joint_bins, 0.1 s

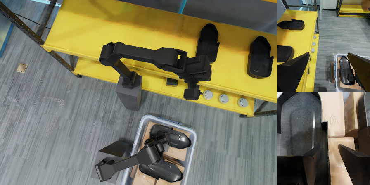R joints 37 155 54 31 20 39, 316 -80 -183, 47 -6 -88, -9 -100 2, 39. L joints 1 70 73 -44 0 -1, 354 255 332, 75 0 -66, 2 -100 2, 85. Camera 127 -5 1003, -6 22 -97, 97 24 0

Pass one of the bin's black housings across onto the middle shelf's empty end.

128 129 129 128 128 128 120 128 128 128 128 128 128 253
